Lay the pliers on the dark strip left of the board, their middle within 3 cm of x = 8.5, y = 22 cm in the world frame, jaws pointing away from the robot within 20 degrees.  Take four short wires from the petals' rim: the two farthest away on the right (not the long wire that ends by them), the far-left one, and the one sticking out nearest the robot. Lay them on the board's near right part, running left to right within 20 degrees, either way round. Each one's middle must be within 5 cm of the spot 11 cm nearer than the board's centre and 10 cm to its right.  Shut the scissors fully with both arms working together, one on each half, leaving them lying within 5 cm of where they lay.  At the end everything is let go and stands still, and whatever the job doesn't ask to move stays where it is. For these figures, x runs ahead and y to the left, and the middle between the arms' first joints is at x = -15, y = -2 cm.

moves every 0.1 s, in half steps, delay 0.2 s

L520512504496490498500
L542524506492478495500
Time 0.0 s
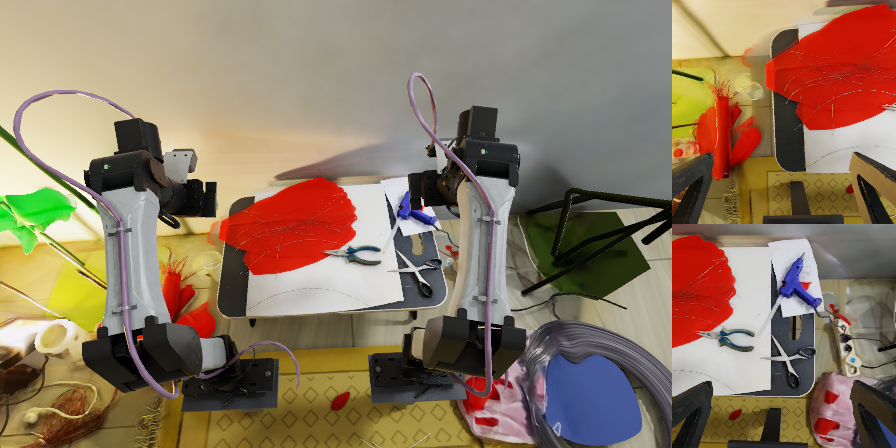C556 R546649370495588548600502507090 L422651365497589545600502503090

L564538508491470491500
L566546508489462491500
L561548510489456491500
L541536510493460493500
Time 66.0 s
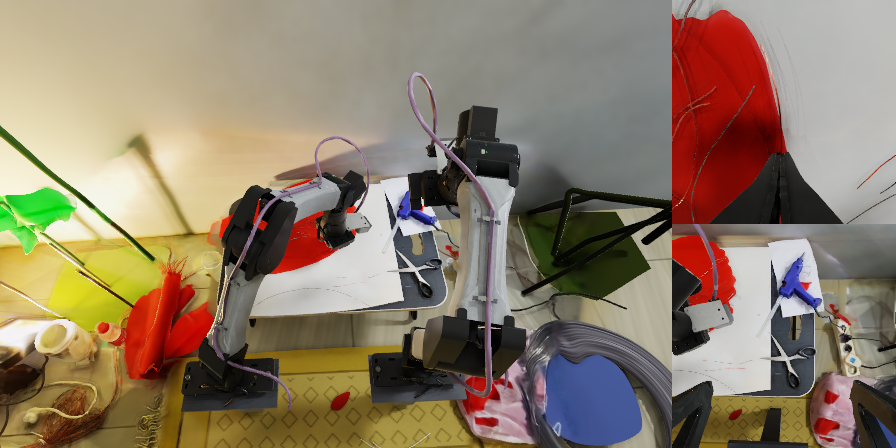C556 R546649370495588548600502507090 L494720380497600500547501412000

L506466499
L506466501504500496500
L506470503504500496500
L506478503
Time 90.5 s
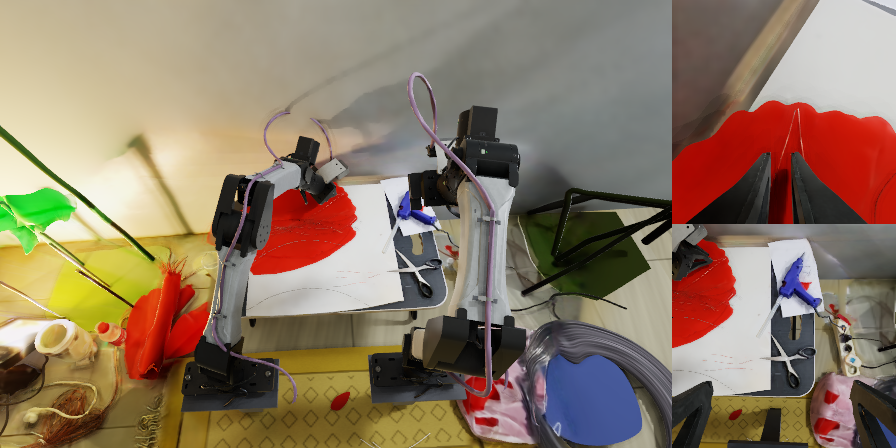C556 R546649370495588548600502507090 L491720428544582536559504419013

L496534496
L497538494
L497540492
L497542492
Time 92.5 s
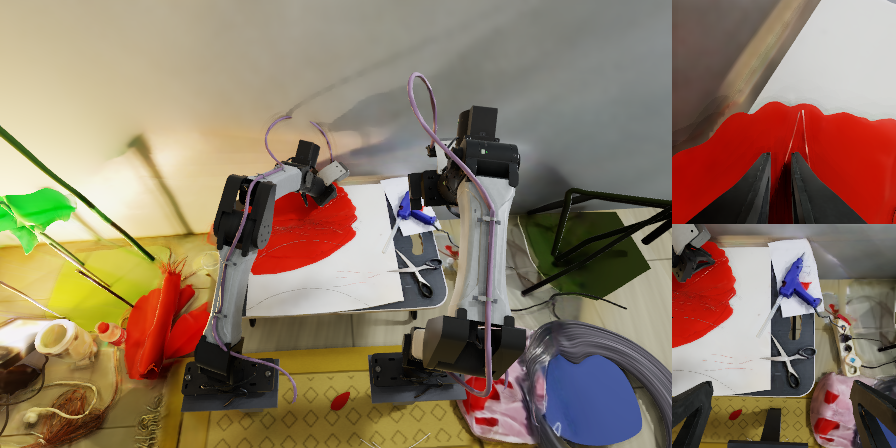C556 R546649370495588548600502507090 L491723429545581537559505419013

L495536489492500501487
L500500500500500500500
L500500500
hold
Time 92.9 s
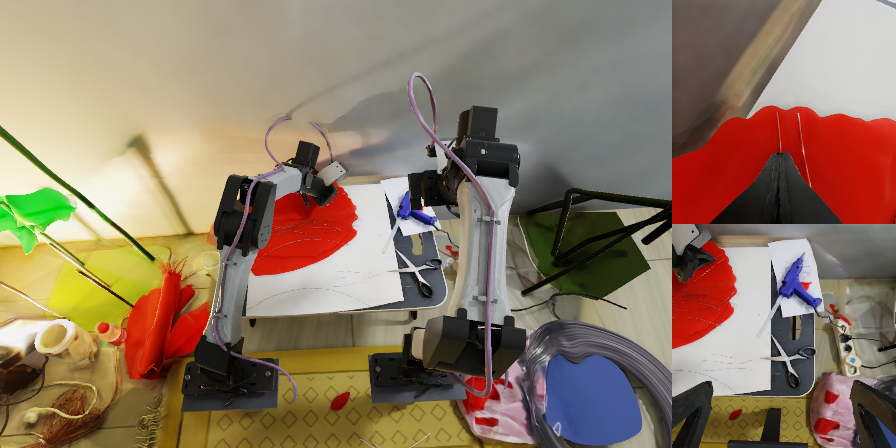C556 R546649370495588548600502507090 L492723430547580538558504419000

hold
hold
hold
hold
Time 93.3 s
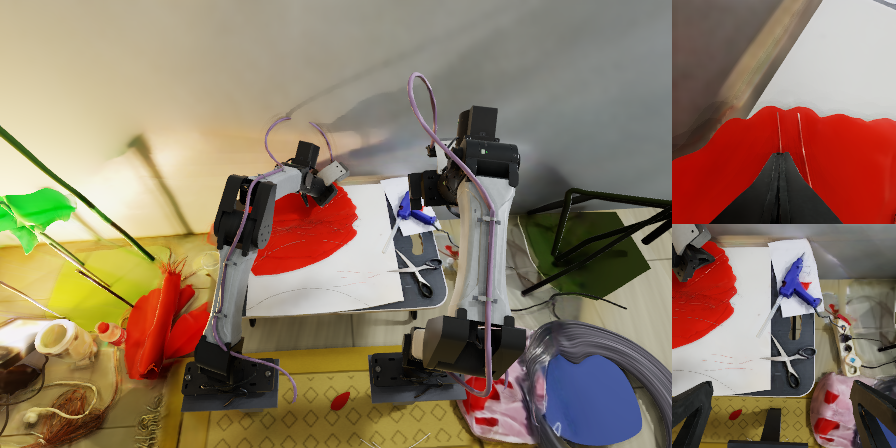C556 R546649370495588548600502507090 L492723430547580538558504419000

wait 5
L498488500
L498474500
L504454482
L511434467
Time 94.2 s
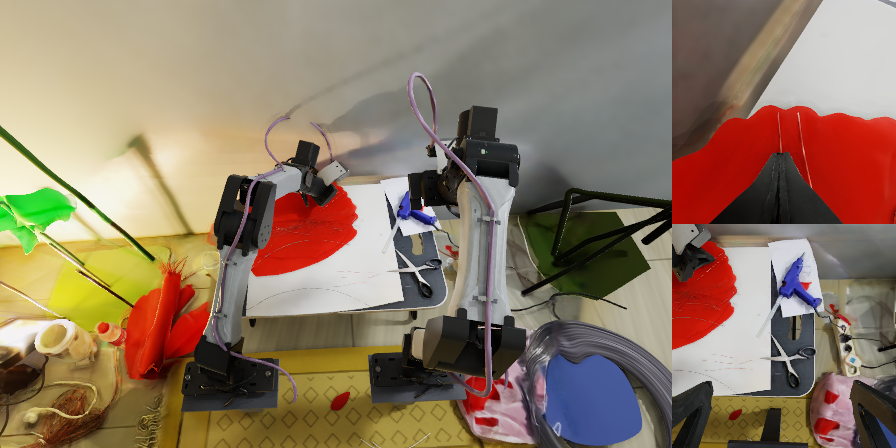C556 R546649370495588548600502507090 L492723429545581537558504419000

L511436471
L512438479506502497500
L514442497511502493500
L512444503511502493500
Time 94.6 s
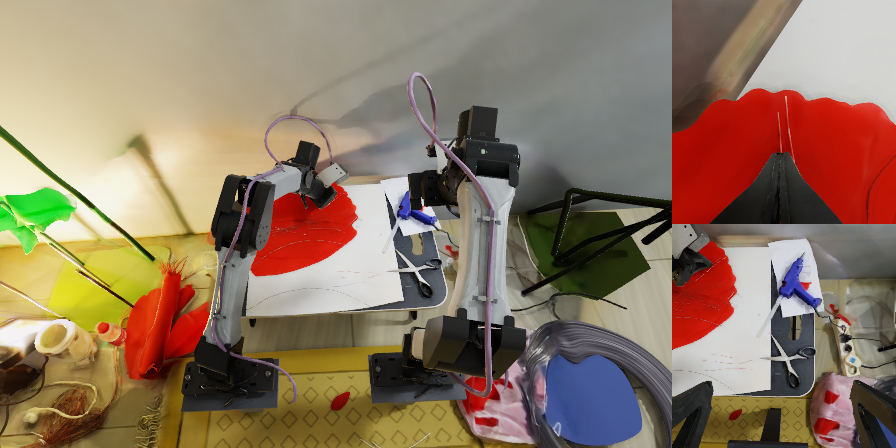C556 R546649370495588548600502507090 L491722425543584534559502419000

L511440509513502491500
L511440509513502493500
L511444507513502493500
L511454509511502493500
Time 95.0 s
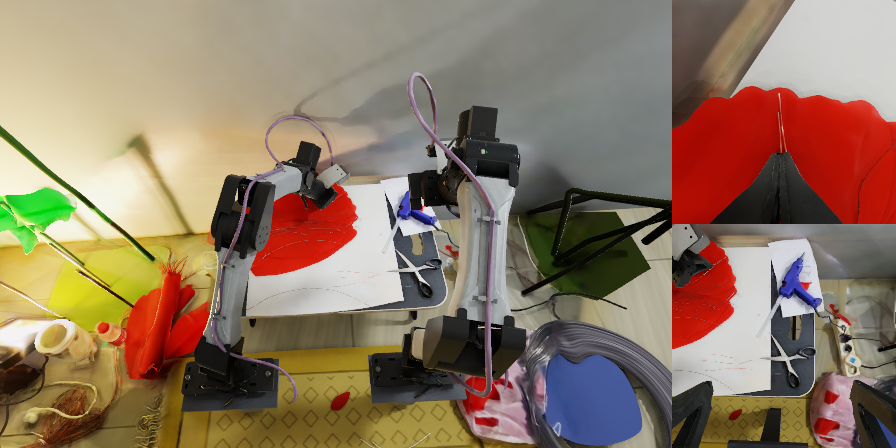C556 R546649370495588548600502507090 L491720424544583535559503419000

L511472507507502495500
L510490505
L508502501
L506502503
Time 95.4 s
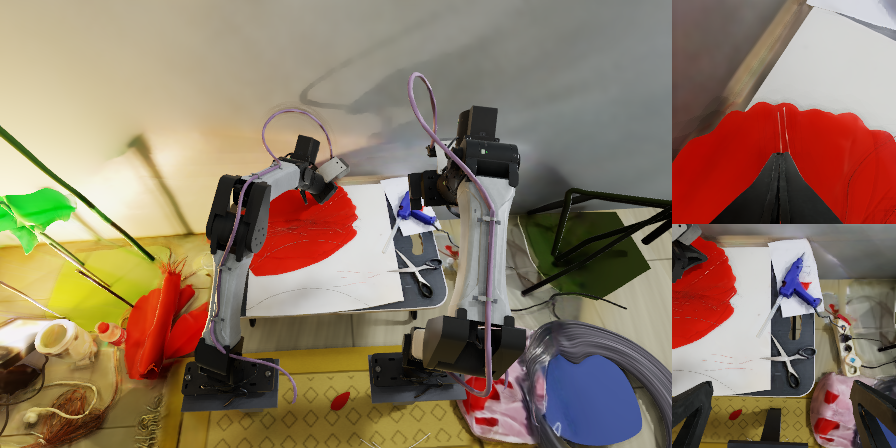C556 R546649370495588548600502507090 L492715425545581538559505419000

L504502502
L502502504
L500502504
L500504504
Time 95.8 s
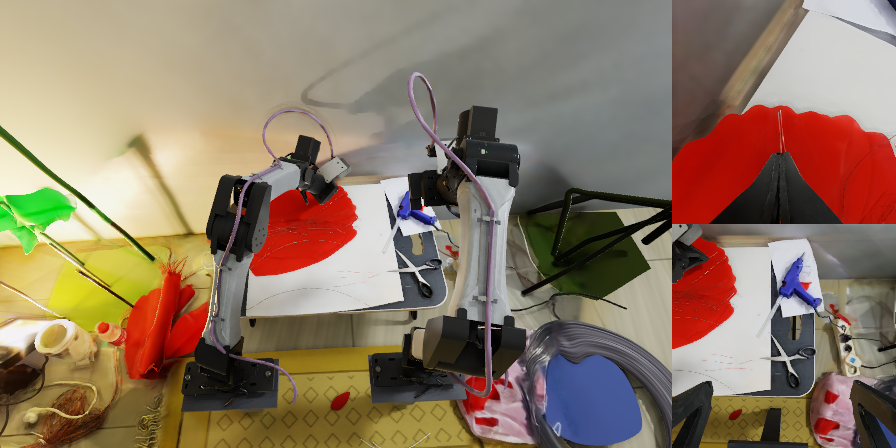C556 R546649370495588548600502507090 L493714425546580537558504419000

L500504504
L500504504
L500506502
L498508500
L498510498
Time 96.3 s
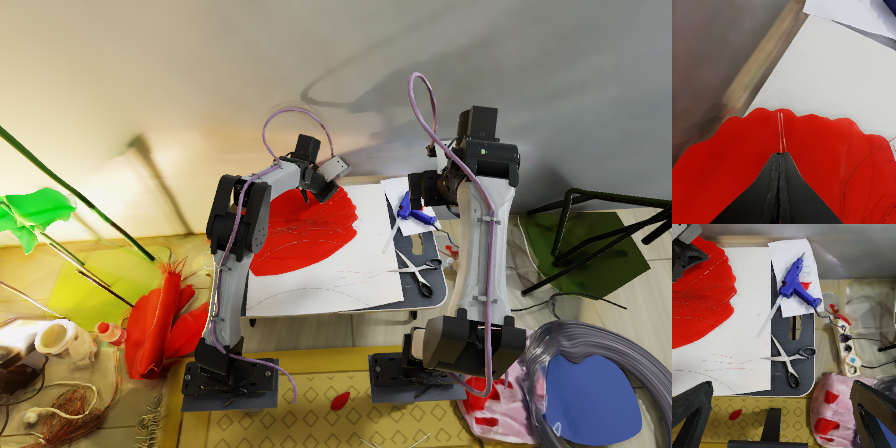C556 R546649370495588548600502507090 L493714426546580538558505419000

L498510498
L498510498
L498508498
L498508498
L498506498
L498504498
hold
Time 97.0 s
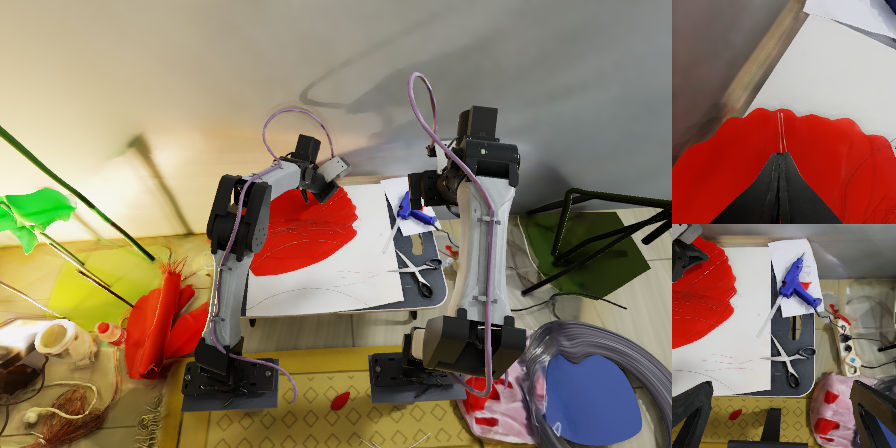C556 R546649370495588548600502507090 L493714426546580538558504419000

hold
L505492472500506500500
L511482443500514502500
L514478439500514502500
L522454432504518498500
L528438432510522497500
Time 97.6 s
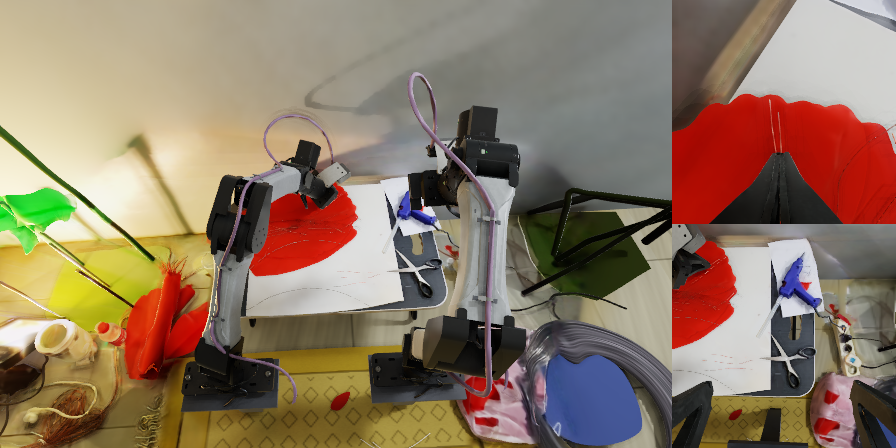C556 R546649370495588548600502507090 L493719418546583532556501417000

L527442418510524497500
L524450436510522497500
L524460434508522497500
L522466432508522497500
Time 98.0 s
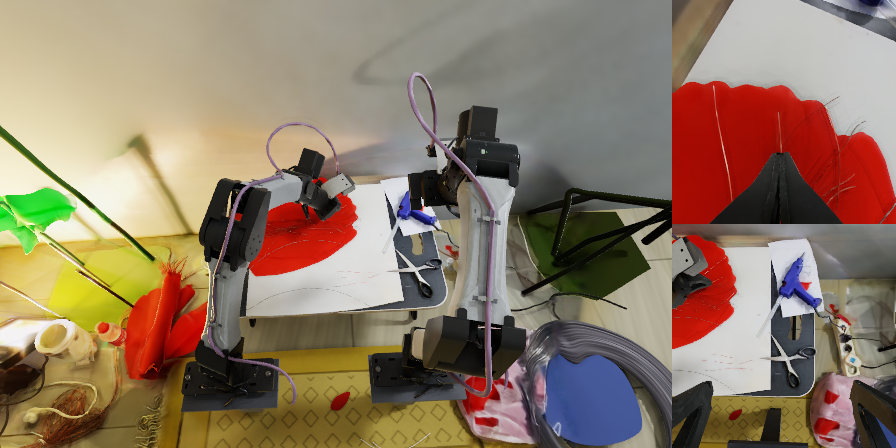C556 R546649370495588548600502507090 L496715407549583528549501413000

L522470416508524499500
L522466432508522499500
L524468434510522497500
L522474432510524497500
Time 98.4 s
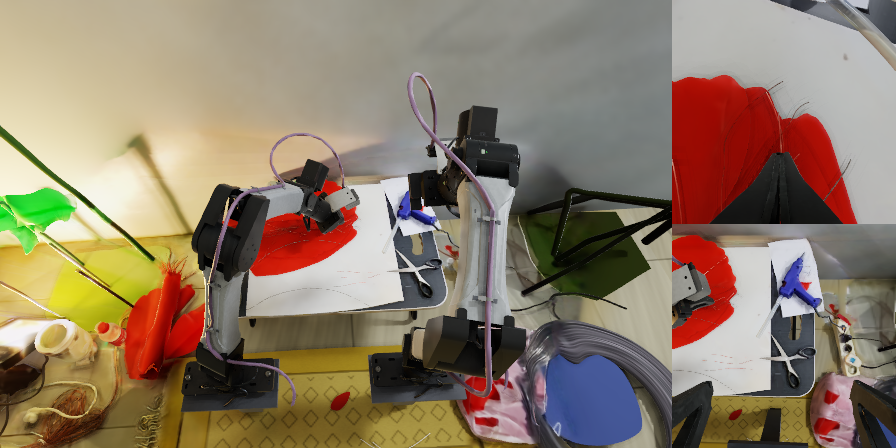C556 R546649370495588548600502507090 L500715394551583522539500408000

L522484414508526497500
L520482432508522497500
L522488438508522497500
L519494443509520495500
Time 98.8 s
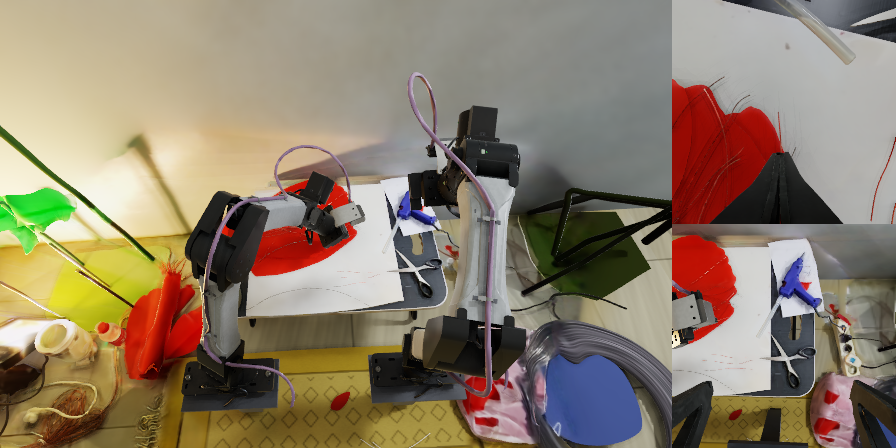C556 R546649370495588548600502507090 L502717382552584516530500405000

L518500439508520497500
L517498445506520497500
L516488461509516495500
L512488477511514493500
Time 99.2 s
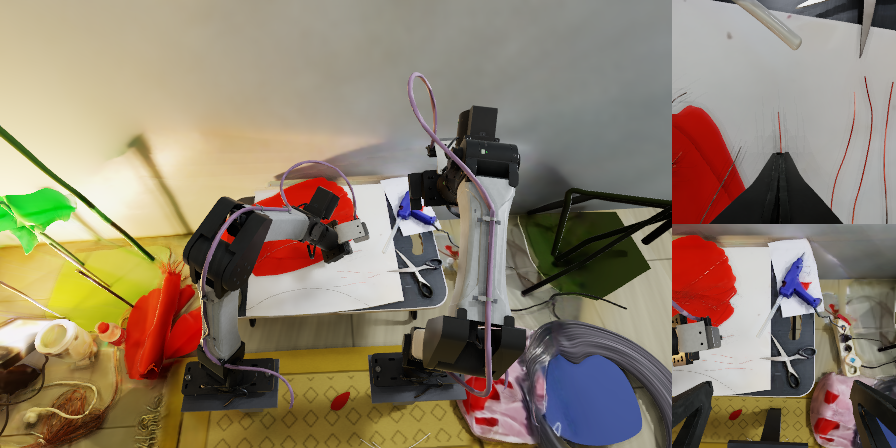C556 R546649370495588548600502507090 L504721374553584512523499403000

L508492483509512495500
L507494487509512495500
L507496487506512497500
L505502484504512496500
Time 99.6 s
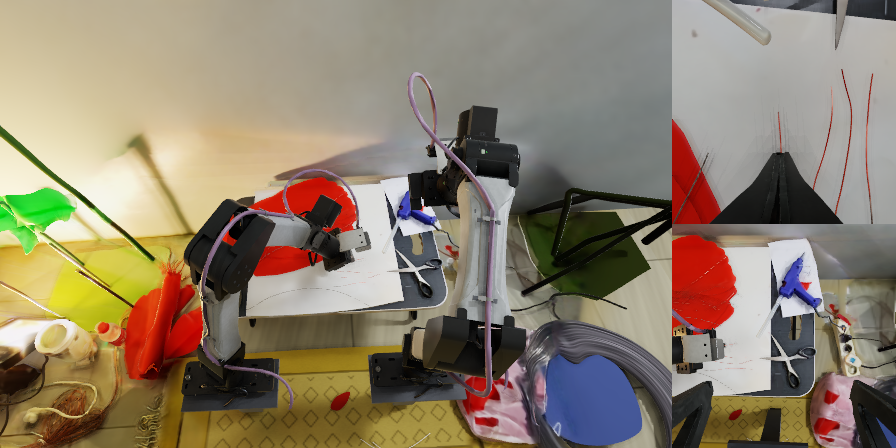C556 R546649370495588548600502507090 L505722371554583511519501402000

L506506482502512498500
L504512480502512498500
L502516478500512500500
L500514480500510500500
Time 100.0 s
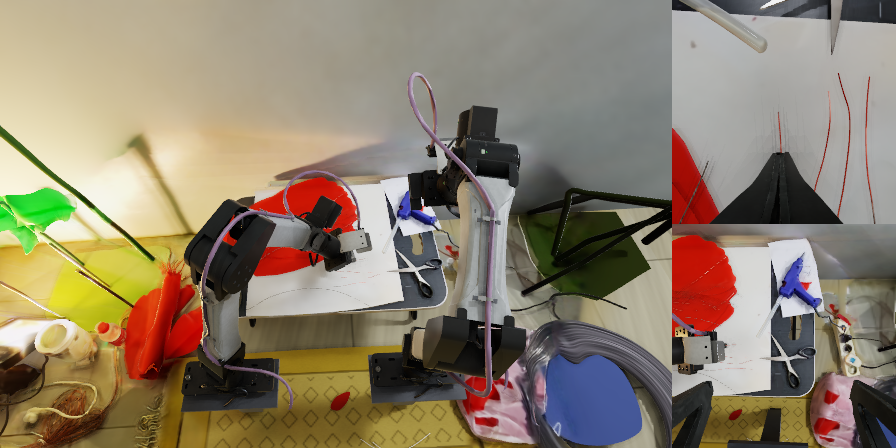C556 R546649370495588548600502507090 L506722371556582512516503401000

L499508484500508500500
L499504486500506500500
L499504486498506500500
L497504484498506502500
